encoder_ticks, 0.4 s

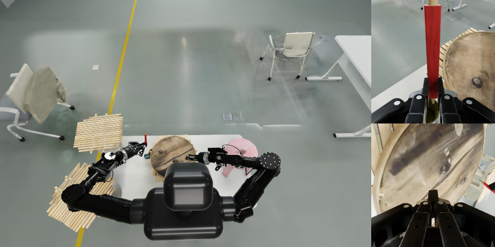R joints 86 -46 -10 116 -25 2 -19, 326 -36 323, 28 67 -68, -9 73 68, 3. L joints -42 68 -30 -96 -78 9 22, 422 244 334, 63 -62 -47, -67 -73 7, 13. Camera -95 5 1431, 52 -3 -85, -2 -100 2
3030,1524,1931,3363,1768,2072,1836,3,1576,2823,1712,953,1157,2153,2300,13

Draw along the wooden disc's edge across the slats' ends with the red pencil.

3004,1515,1927,3380,1748,2015,1854,6,1561,2814,1750,1017,1362,2073,2371,0
